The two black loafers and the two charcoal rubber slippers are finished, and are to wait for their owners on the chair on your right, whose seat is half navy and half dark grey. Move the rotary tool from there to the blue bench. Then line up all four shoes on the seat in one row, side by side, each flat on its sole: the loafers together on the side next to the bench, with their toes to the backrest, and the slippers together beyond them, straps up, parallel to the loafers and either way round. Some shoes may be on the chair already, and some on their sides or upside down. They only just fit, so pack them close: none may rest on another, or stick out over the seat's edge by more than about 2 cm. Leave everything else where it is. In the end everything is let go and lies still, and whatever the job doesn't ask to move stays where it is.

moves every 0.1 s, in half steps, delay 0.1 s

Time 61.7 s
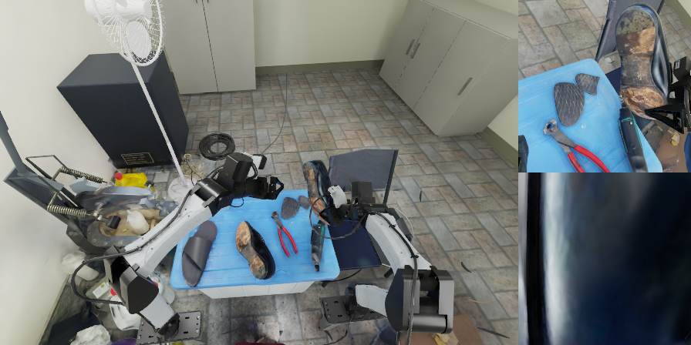C550 R557692361455575548583514555044 L508648363562558553578457454098

R363418518566446538490 L520476507505502490500
R387432511552454533490 L516476507506502492500
R425428518545468525490 L516480507506502492500
R453428523541478520490 L516482505504502492500
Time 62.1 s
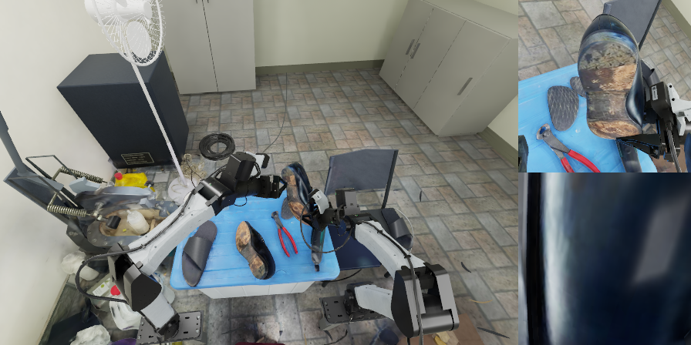C550 R538693359434562544565517574044 L509647363564556553577456454098

R469424524539486516490 L514484505504502494500
R471426522539486516490 L510490503
R473428518537486514490 L506496500
R473430516535486514490
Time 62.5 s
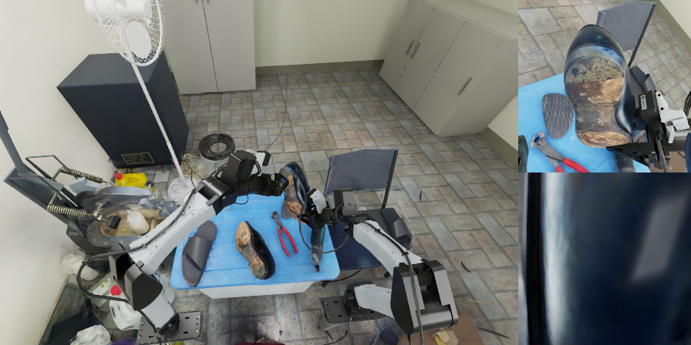C550 R538692360433559544564516575044 L511645364565553554576455453098

R477432517533488512490
R481440517529492510490
R487452517526494508490
R493468516520498505490
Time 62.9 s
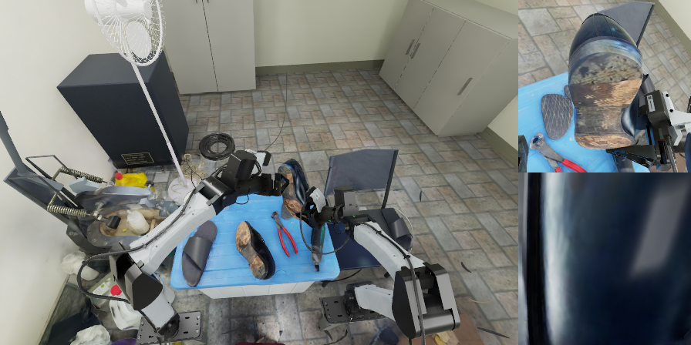C550 R535687361428553546560513579044 L511645364566553554575455453098

R499480514512500503490
R501490510508502500490
R504498506
R504500504
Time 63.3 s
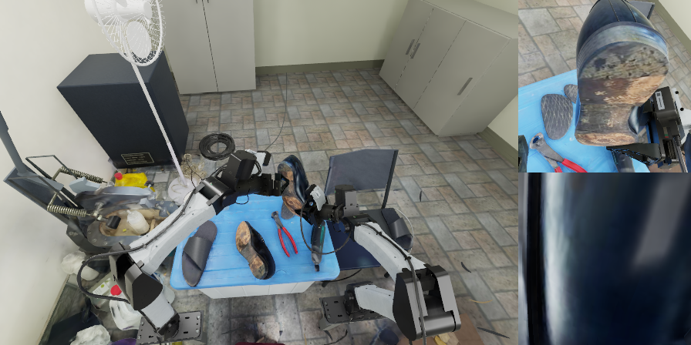C550 R534683362427548548559509581044 L511645364566553554575455453098

R504504502
R504506500
R504506500
R504506500
R504504500
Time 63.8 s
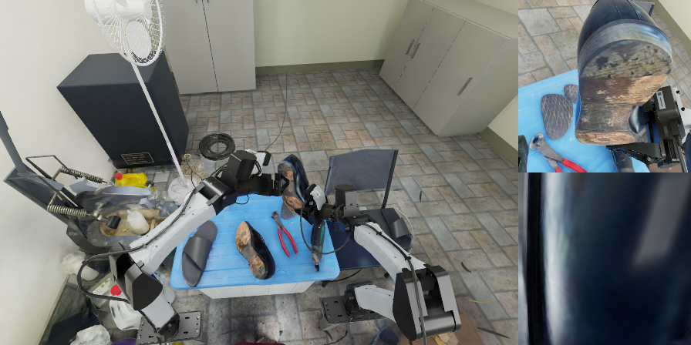C550 R534683362426547548559509581044 L511645364566553554575455453098

R504504502
R502502502
hold
L496510500498498508500
L494520502495496514500
L513506511499496512500
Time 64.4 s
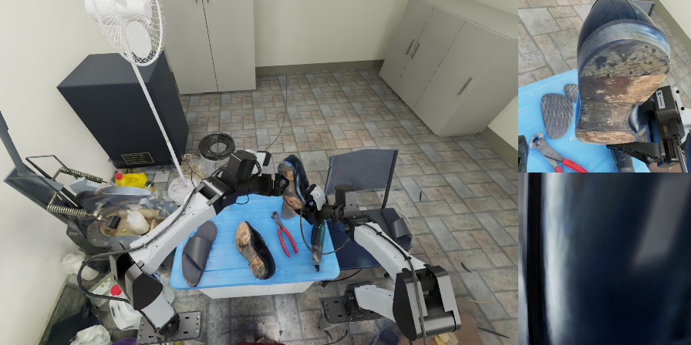C550 R534683362427548549559508580044 L512646364565555553576455453098

L533490520506498508500
L546498531506500506500
L548516535504500506500
L540536542500498508500
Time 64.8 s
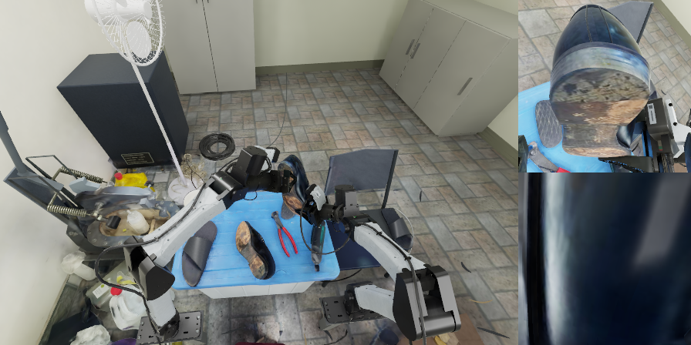C550 R534683363427548549559508580044 L520645368565554553576457451098

L535544546497498510500
L527530544500498508500
L520514539502498506500
L512502533
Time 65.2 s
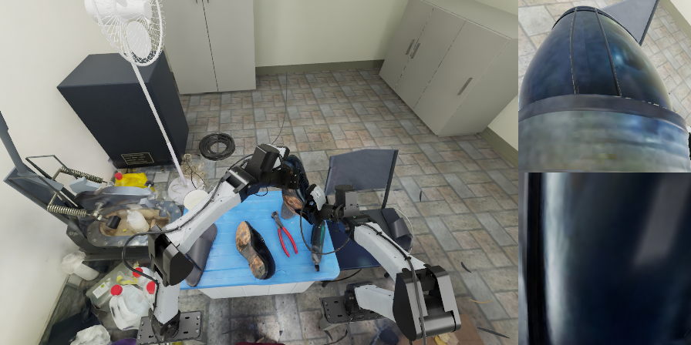C550 R534683363427548549559508580044 L526651374564557552577458452098

L508494531504496502500
L501500522
L493508514
L489512509500496504500
